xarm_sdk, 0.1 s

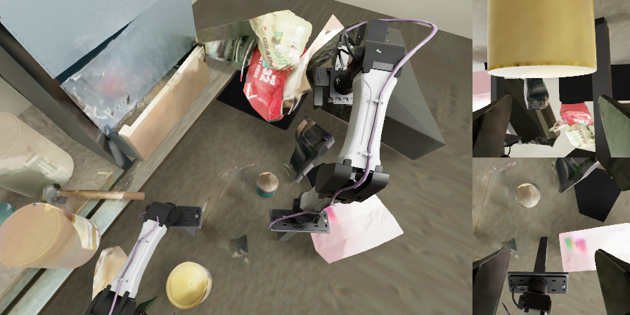R 276 -277 701, 48 0 -88, 0 -100 0, 87. L -306 268 206, 50 -30 -81, 55 84 3, 87. Camera -189 -18 1234, 46 3 -89, 4 -100 -1
right.set_servo_cartesian([275.7, -277.2, 701.3, -180.0, -29.0, 0.2])
right.set_gripper_position(850)
left.set_servo_cartesian([-306.3, 267.5, 205.7, 178.1, 35.7, 145.6])
left.set_gripper_position(850)

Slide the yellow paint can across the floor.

left.set_servo_cartesian([-294.2, 254.4, 201.9, 178.5, 41.3, 147.3])
